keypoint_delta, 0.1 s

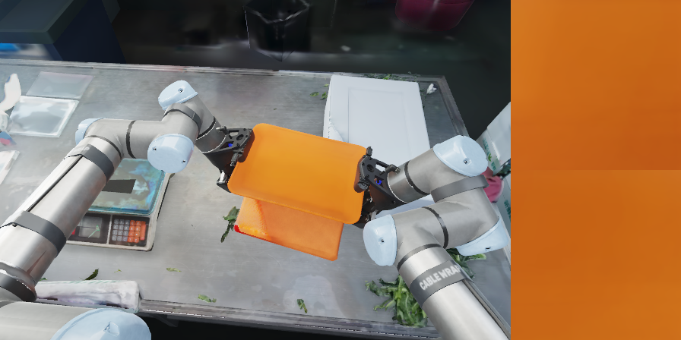R 218 708 356, -41 90 13, 31 1 95, 53. L -41 706 440, 44 88 -15, -31 -1 -95, 52. Camera 956, -2 83 56, 100 3 0

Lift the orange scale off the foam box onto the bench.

R473495500497499498499498507 L478497499500499497504498505
